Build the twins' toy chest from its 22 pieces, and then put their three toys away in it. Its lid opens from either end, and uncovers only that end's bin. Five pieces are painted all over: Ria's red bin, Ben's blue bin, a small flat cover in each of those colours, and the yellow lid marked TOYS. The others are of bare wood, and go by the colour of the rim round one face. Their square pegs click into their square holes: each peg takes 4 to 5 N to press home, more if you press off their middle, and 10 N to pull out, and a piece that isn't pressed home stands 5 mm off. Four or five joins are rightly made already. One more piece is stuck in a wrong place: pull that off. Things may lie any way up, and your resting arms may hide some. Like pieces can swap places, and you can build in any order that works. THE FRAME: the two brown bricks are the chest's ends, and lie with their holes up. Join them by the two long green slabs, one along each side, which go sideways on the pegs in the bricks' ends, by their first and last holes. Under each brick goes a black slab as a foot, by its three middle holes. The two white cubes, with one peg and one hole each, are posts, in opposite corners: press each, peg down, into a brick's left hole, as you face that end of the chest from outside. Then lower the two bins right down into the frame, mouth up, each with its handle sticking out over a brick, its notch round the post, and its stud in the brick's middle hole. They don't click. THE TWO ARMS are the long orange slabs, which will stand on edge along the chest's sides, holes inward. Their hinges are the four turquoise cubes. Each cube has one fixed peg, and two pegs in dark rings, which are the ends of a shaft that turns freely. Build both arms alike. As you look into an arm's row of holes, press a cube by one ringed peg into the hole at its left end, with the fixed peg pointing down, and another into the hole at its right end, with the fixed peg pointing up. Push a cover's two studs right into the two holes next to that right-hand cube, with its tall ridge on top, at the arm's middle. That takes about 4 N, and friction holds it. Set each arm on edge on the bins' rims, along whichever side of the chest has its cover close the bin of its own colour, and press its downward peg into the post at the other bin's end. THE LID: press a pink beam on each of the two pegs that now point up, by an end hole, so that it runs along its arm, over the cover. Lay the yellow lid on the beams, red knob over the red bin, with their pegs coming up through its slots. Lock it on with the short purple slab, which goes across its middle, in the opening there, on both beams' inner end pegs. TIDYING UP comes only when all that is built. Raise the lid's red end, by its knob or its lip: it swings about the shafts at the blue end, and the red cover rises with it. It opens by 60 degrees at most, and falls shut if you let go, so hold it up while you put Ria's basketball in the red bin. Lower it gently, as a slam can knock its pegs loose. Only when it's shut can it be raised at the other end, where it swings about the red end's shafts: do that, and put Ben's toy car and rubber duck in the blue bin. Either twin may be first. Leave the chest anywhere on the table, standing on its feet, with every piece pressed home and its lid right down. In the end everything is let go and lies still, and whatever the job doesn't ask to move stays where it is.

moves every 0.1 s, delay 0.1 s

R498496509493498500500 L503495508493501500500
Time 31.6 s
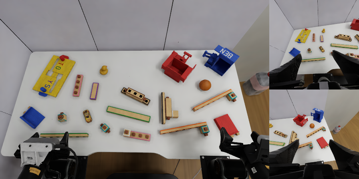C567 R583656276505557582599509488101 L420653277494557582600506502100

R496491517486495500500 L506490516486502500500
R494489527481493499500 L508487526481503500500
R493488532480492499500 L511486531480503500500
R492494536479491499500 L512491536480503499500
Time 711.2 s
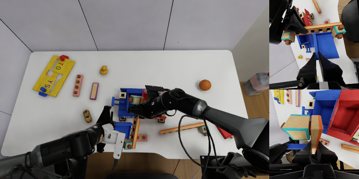C567 R496679295447585499584553510016 L474668288525586544480549415008

L502501499
L501501499
L501501498
L501501499
L501501499
L501501499
L501501499
L501501499
L501501498
hold
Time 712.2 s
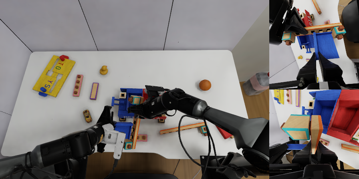C567 R496679295447585499584553510016 L474669288526586544480549415008

hold
hold
hold
hold
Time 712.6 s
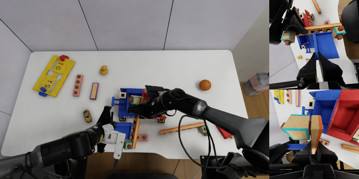C567 R496679295447585499584553510016 L474669288526586544480549415008

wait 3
L499500501
L498500502
L499500502
hold
hold
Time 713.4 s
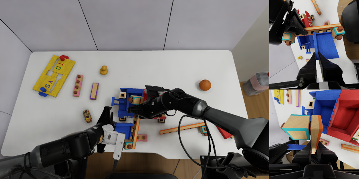C567 R496679295447585499584553510016 L474669287527586544480549415008

hold
hold
hold
L500501500
L501501499
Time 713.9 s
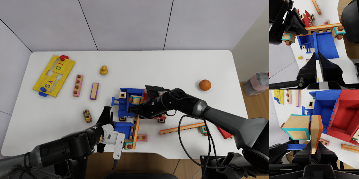C567 R496679295447585499584553510016 L474668288527586544480550416008

L502501499
L502502499
L502502499
L502502500
L503503500
L503504500
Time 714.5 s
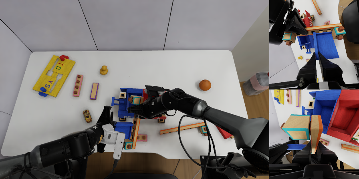C567 R496679295447585499584553510016 L474668288527586544481550415008

L504504500
L504504500
L503503500
L502502500
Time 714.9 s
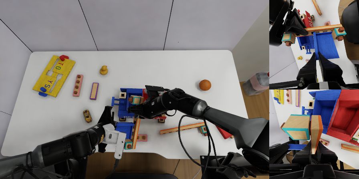C567 R496679295447585499584553510016 L475669288527586544481549415008

L501502500
L502502499
L502502499
L501502500
L501502500
L501502500
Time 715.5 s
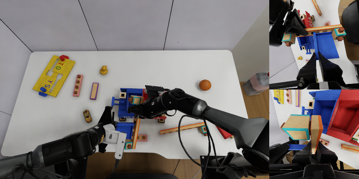C567 R496679295447585499584553510016 L475669288527586544481549415008

L501502500
L501502500
L501502500
hold
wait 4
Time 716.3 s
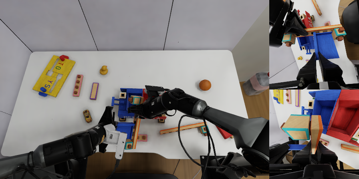C567 R496679295447585499584553510016 L476669288527586544481549415008

R495494502501502503490 L506500500500500498493
R491489504501503505490 L512500500499500496493
R487485506502505507490 L517498499500500494493
R484480508502507508490 L522496499500501491493
R480476510502509510490 L526494498499501489493
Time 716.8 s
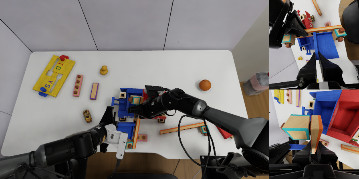C567 R496679295447585499584553511016 L477670288527586544481550415009

R478472512503510512490 L528492497499502487493
R476470512503509513490 L528490496499502486493
R475469512503509513490 L530489496499502486493
R475469511503509513490 L529489495498503486493
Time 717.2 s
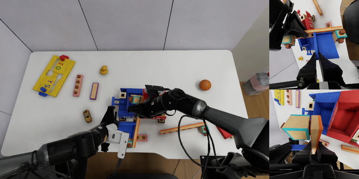C567 R496679296447585500584553510016 L477670289527585545481551416008

R476469510503509513490 L529489495498503486493
R479473508502507511490 L525490495498502488493
R483478506501506509490 L521491495498502490493
R486482504501504507490 L517492496498501491493
